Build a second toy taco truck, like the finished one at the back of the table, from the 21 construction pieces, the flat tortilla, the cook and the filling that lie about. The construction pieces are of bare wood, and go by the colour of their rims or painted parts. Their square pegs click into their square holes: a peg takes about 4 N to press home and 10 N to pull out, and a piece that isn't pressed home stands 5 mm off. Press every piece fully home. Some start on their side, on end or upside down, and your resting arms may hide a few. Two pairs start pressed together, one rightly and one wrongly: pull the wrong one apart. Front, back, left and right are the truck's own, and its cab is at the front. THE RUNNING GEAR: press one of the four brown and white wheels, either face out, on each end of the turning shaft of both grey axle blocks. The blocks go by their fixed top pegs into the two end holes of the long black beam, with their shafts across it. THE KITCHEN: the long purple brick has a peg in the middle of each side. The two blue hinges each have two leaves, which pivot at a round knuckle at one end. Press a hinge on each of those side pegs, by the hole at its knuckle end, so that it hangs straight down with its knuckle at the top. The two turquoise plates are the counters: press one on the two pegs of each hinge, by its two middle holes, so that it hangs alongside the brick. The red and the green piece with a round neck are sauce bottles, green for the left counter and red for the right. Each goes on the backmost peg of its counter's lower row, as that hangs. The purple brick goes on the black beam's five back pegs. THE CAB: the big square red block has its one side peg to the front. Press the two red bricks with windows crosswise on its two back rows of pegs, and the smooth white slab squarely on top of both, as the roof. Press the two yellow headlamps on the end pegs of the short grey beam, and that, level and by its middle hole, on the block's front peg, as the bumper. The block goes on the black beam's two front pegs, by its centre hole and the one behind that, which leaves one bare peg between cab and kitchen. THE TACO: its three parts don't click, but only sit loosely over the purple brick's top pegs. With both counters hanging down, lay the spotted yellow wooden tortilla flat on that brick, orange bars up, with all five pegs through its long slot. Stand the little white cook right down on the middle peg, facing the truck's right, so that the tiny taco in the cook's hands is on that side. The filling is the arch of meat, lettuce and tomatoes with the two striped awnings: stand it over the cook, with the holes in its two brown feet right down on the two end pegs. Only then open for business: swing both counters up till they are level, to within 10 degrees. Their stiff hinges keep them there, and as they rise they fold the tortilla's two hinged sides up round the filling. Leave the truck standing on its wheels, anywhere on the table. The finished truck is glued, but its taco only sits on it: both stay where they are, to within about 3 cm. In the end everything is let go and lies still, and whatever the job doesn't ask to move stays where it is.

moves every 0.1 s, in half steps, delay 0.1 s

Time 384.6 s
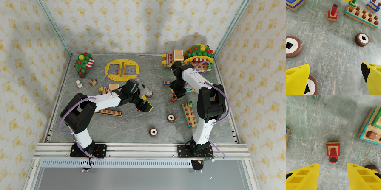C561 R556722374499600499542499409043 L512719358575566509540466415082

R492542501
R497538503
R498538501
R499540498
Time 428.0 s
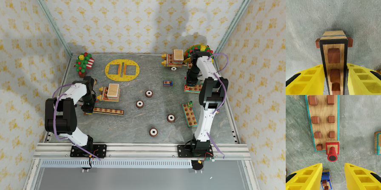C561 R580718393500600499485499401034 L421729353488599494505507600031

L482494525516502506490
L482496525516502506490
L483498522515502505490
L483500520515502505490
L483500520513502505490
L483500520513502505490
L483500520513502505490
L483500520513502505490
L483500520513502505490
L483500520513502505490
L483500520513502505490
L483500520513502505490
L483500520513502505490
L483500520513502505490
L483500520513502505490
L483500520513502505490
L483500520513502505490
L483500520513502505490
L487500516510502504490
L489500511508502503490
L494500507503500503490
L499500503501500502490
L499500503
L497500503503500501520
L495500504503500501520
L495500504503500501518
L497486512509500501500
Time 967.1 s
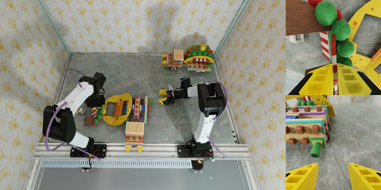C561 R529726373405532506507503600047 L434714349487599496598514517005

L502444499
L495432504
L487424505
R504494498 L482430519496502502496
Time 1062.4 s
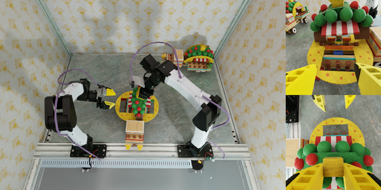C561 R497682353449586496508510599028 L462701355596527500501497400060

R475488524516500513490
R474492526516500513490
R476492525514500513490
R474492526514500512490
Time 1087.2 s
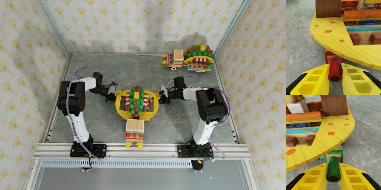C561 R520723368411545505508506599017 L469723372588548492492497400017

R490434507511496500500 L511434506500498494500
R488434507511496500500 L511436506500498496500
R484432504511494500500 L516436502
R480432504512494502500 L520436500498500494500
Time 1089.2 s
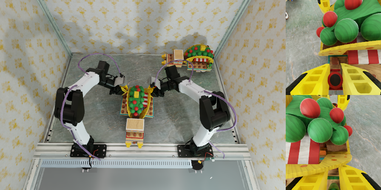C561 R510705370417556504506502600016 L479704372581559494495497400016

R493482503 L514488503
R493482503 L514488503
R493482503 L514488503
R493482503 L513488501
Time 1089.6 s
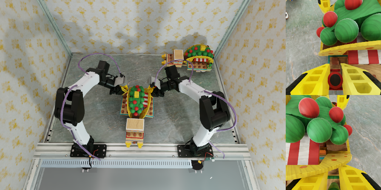C561 R510705370418557504507503600016 L479704372581559494495497400016

R492482501 L513490501
R491482499 L513490499500502494500
R491482499504498505500 L511490500500502494500
R491482499504498505500 L510490498500504494500
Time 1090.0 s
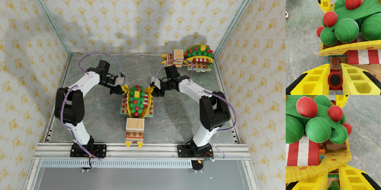C561 R510705370419559505508503600016 L479704372580560494495497400016

R491484499504496505500 L510490498500504494500
R491484499504496505500 L510492498500502494500
R489484500504496505500 L508492499499502492500
R489486500505496507500 L508492499499502492500
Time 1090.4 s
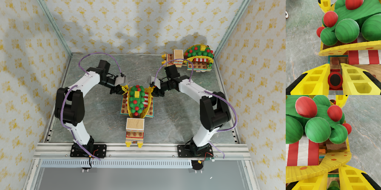C561 R510705370420559505509503600016 L479704373580560494495497400016

R489486500505496507500 L507494497497502493500
R489486500505496507500 L507494497497502493500
R489486500505496507500 L507494497497502493500
R489486500505496507500 L507494497499502492500
R489486500505496507500 L507494497497502493500
R489486500505496507500 L507494497497502493500
R489486500505496507500 L507494497499502492500
R489486500505496507500 L507494497499502492500
R485484500504496505500 L507494497497502493500
R483484501504496505500 L507494497497502493500
R478482500503496503500 L507494497499502492500
R475480502506496504500 L507494497497502493500
R470480502504496505500 L507494497497502493500
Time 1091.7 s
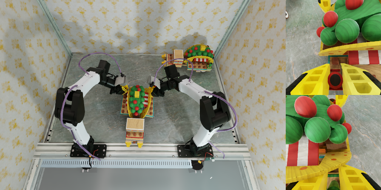C561 R510705370421561506510503599016 L479704373580560494495497400016

R466478501505494507500 L507494497499502492500
R464478502505494507500 L509492496499502492500
R460476502506492508500 L509492496499502492500
R460476502507492510500 L509492496499502492500
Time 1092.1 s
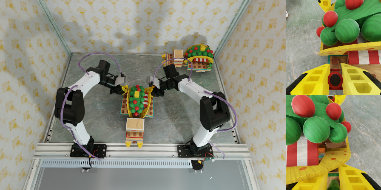C561 R510705370423564506511503599016 L479704373579561494495497400016

R460476502505492513500 L509492496499504492500
R460476502506490515500 L509492496499504492500
R459476500506490515500 L511492495499504492500
R461476499506490515500 L511490495498504490500
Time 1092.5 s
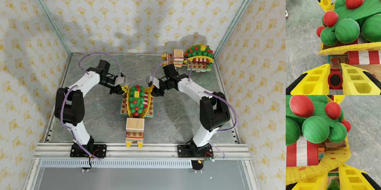C561 R510705371425565507512503599016 L479704373579561494495497400016

R461476501506490515500 L512490497498504490500
R461476499507490517500 L512492497498504490500
R461476501507490517500 L512490497498504490500
R461476501507490517500 L512490497498504490500
R461476501507490517500 L512490497498504490500
R461476501507490517500 L512490497500504489500
R461476501507490517500 L512490497500504489500
R461476501507490517500 L512490497500504489500
R461476501507490517500 L512490497500504489500
R461476501507490517500 L512492497500504489500
R500500500500500500500 L500500500500500500500
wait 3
R497500499500500500524 L500500500500500500524
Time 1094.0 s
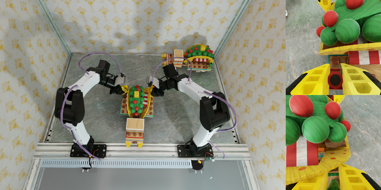C561 R510705370425565507512503599016 L479704372579561494495496400016

R497500499500500500524 L500500500500500500524
R497500497499498503520 L499502498500500500519
R497500499499498503507 L499504498500500500507
L499504498
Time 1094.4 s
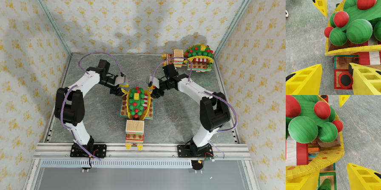C561 R510704370425566507512503599044 L479704373579561494495497400044

L497506499
R503506501 L497506499
R503506501 L496506500
R513496501 L485498500
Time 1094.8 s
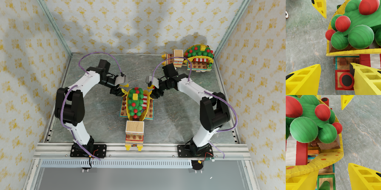C561 R510704370424565507511503599046 L479703373579560494495497400046

R526488500 L472488501
R545472498 L452474501
R563458495 L434458504
R579454492 L416454507
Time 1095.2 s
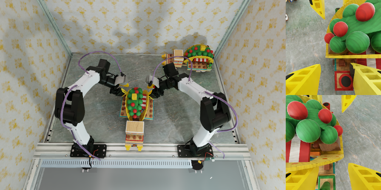C561 R510700370422562506509502600046 L479701372580559493493497400046

R590468486493504490500 L402460505499496507500
R574502480487504486500 L421486492493496509500
R555528477482502484500 L445508484489498511500
R540540477482502484500 L462524481488500512500
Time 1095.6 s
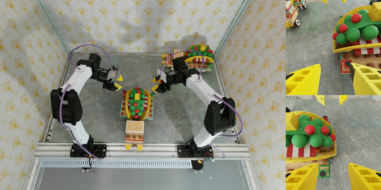C561 R517689371420559510510497599046 L471691375582557497494503400046

R536540483484504483500 L466524486489498511500
R537540489485506485500 L466522491489496511500
R537538489485506485500 L466522492490496513500
R533536490487506486500 L468522496492496512500
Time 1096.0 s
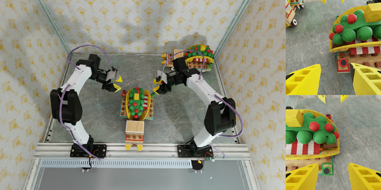C561 R518690370420560508509499600046 L470692374582557495493501400046

R525532492488504488500 L475522498494496511500
R516528491491504489500 L485518500495498509500
R510524493492502492500 L492516501496500506500
R505518496494502496500 L496512502
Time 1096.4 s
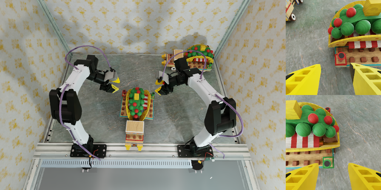C561 R521692370423563507510501599046 L467693373580559494494498400046

R503514497 L498504501
R501512497
R500508500 L501496502
R498504501 L501494502
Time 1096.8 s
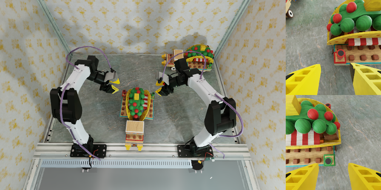C561 R522693369424564507511502599046 L466695373579561493494496400046

L501494502
L501494502
hold
hold
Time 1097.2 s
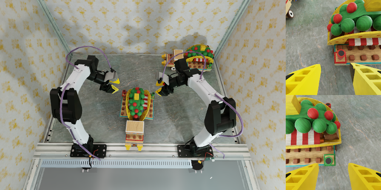C561 R522693369424565507511503599046 L466695373579561493494496400046

hold
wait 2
R504504498501500508500 L501500497501500497500
R508510494501498517500 L500502494500500496500
R513510495505498526500 L501504491501500491500
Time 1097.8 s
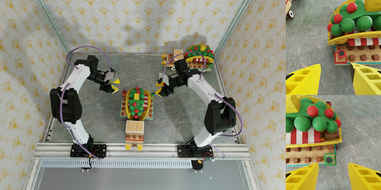C561 R523696368424565505511505599046 L466694373579561493494497400046

R511498500513496536500 L501508487500500489500
R505486502519492540500 L502508484501502487500
R502474504525492539500 L503504486505502487500
R496466506527490534500 L505498491507502486500
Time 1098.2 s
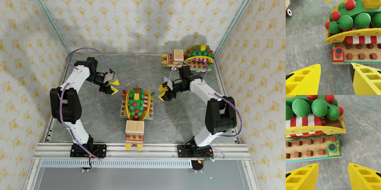C561 R527703366417556504513513598046 L465696372580559492495494400046

R495466504527492532500 L507498491508502488500
R498466505527492532500 L508494492510502487500
R499470503523492529500 L506494493510502487500
R500468504524492527500 L504492494510502487500
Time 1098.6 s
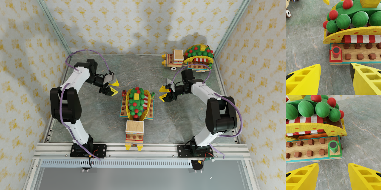C561 R528704365411545505511512599046 L465698371582557491494493400046

R500468504524492525500 L504492494511500489500
R497472503521494519500 L507492495509500490500
R497474503519494514500 L507492495509502492500
R495474504517494510500 L506490498508502492500
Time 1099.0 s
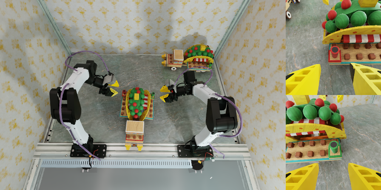C561 R529703365408538505509509599046 L465698370583555492494494400046

R495474504517496508500 L506490498508502492500
R496476506514496507500 L506490498508500492500
R496476506514496507500 L506492498507500495500
R497478503511496506500 L504494498505500496500
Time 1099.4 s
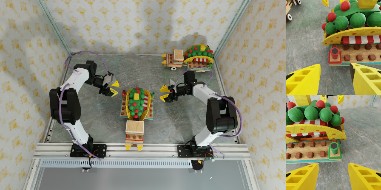C561 R528702365407536505508507599046 L466697370584553492494496400046

R497482503510498504500 L503496501
R500484504508500503500
R500488504507500501500
R501490502
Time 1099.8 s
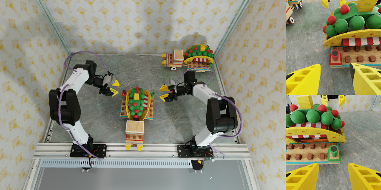C561 R528701365406534505507504600046 L466696370585552493494498400046

R500496500
hold
hold
hold
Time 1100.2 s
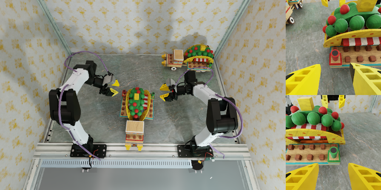C561 R528700366406533506507502600046 L466697370585552493494498400046

hold
R486506502 L521516498
R475510502 L540526496
R472512501 L540524498
R464520498496500495500 L545516503
R462522499495500493500 L539510510
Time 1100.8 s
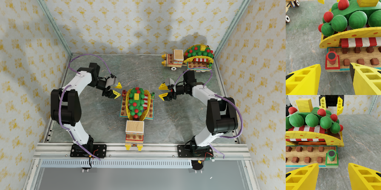C561 R526700366405532506507500600046 L470701368585552492493496400046

R468524501495502493500 L532510508
R472528501495504493500 L525506507
R475530502492504492500 L517502508
R475530502493504494500 L514500507
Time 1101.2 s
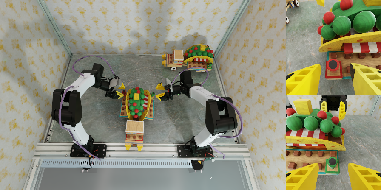C561 R522700366406532506506499600046 L474703369585552493493497400046

R475530502493504494500 L513500505
R479534502493504494500 L513502501
R479536502491504493500 L511500500
R477536503491504493500 L509500501
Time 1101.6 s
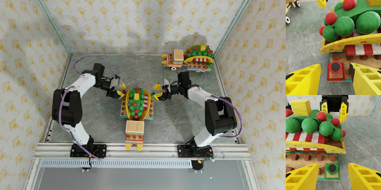C561 R519700367405532506506498600046 L475703369586551493494497400046

R483538501491504493500 L507498501
R487540501491504493500 L507498501
R492540501488504492500 L507498501
R494540500488504492500 L504498500
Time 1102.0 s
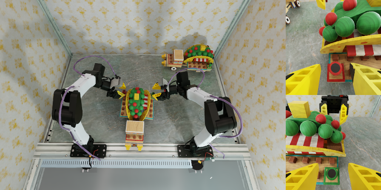C561 R517700367405532506506497600046 L475703369586551493494497400046

R493540499488504492500
R493538499488504492500
R495534498491502493500 L499502503
R497520499494502496500
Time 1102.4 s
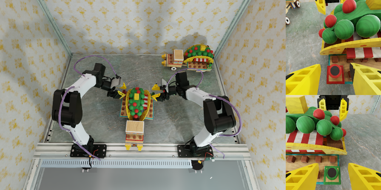C561 R516703367406534506507500600046 L476703369585551493494497400046

R500508500
hold
hold
R498498501503498501495 L501500502500500500495
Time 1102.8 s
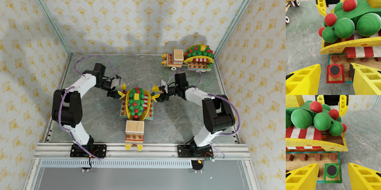C561 R516705367407535506508502600046 L476703369585552493494497400046

R500498500503498501495 L501500502500500500495
R500498500503500501495 L501500502500500500495
R500498500500500500495 L501500502500500500495
R500498500500500500495 L501500502500500500495
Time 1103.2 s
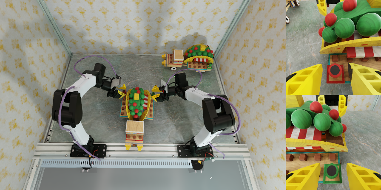C561 R516705367407535507508502600040 L476703369585552493494497400040

R500498500500500500495 L501500502500500500495
R500498500500500500495 L501500502500500500495
R500498500500500500495 L501500502500500500495
R500498500500500500495 L501500502500500500495
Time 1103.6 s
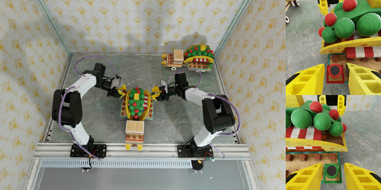C561 R516705367407535507508502600033 L476703369585552493494497400032

R500498500500500500495 L501500502500500500495
R500498500500500500495 L499500503500500500495
R500498500500500500495 L499500503500500500495
R500498500500500500495 L499500503502500499495
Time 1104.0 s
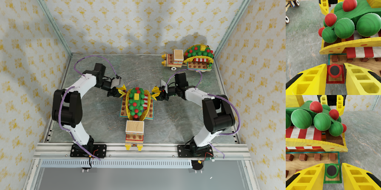C561 R516705367407535507508502600026 L476703369585552493494497400025

R500498500500500500495 L499500503502500499495
R500498500500500500495 L499500503502500499495
R500498500500500500495 L500500500500500500495
R500498500500500500495 L500500500500500500495
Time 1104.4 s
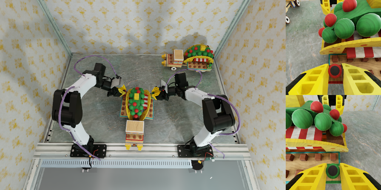C561 R516705367407535506508502600019 L476703369585552494494498400019

R500498500500500500495 L499500498500500500495
R500498500500500500495 L499500498500500500495
R500498500500500500495 L499500498500500500508
R500498500500500500508
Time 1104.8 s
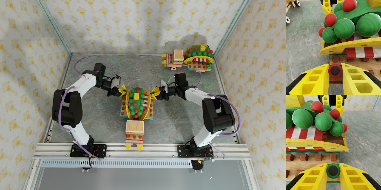C561 R516705367407535506508502600018 L476703369585552494494498400018

hold
hold
hold
R496496500500500494500
R494494500500500489500
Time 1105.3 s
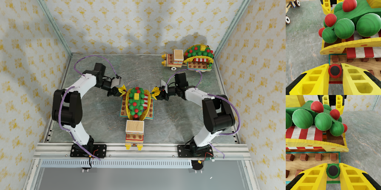C561 R516705367407535506508502600018 L476703369585552494494498400018

R491492499499500481500 L502500499500500504500
R487490501499500477500
R487490499501500471500 L504498498499500507500
R486490497501500471500 L506498498499500509500
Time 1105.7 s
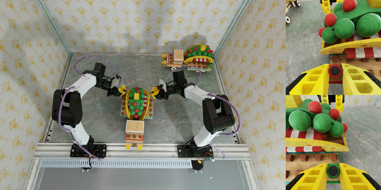C561 R515704367410543506508503600018 L476703370585553494494498400018

R488492497501500471500 L505498496499500509500
R489494494500500474500 L505498496499502509500
R491496493500498478500 L504498494499502507500
R491496495499498481500 L504498494
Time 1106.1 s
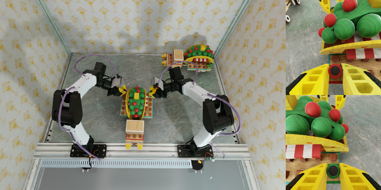C561 R513703368416554506508502600018 L476703370583555495495498400018

R493498494499498487500 L502498495
R496500495499498492500 L503498497
R497500497 L503498497
R497500497 L503500497
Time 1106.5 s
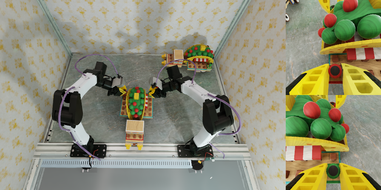C561 R512702368420559506509502600018 L476703370582557494494498400018

R497500497
R497500497
R497500497
R497500497
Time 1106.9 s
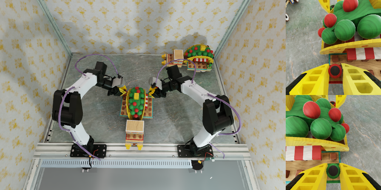C561 R512702367420560506509502600018 L476703370582557494494498400018

hold
hold
hold
hold
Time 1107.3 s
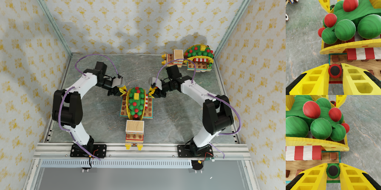C561 R512702367421561506508502600018 L476703370582557494494498400018

hold
R497500499501500502514 L500500500500500500514
R498500501500500500512 L500500500500500500511
R500500500500500500506 L498500501500500500506
R505500507 L492500506
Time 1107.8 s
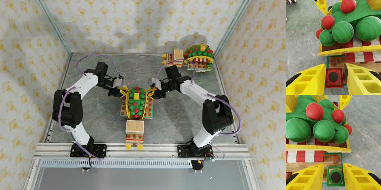C561 R511702366421561504507502600030 L478703369582557493493498400030

R511496506 L487496505
R516492506 L483492505
R525484502 L474484505
R535478500 L463478509
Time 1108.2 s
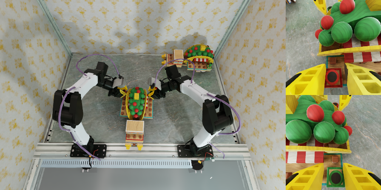C561 R511702366420560504506502600030 L477702368581557492493497400030

R554466499500502500511 L447470509502498499510
R565456494500502500511 L439464504501500497510
R576442490500502500512 L428458500499500498512
R580430484502500499506 L424456495497502497507
